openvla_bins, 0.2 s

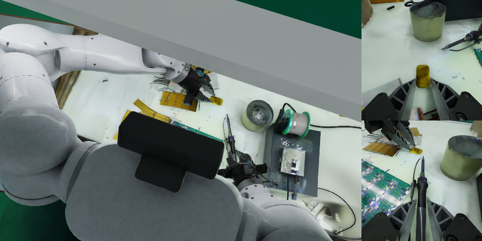R 165 100 808, -9 -51 86, 99 -10 4, 17. L 100 -76 873, 67 42 62, -34 91 -24, 25. Camera 834, 0 -26 -96

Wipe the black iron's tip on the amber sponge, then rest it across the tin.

127 119 129 125 120 123 0 128 128 128 128 128 128 44
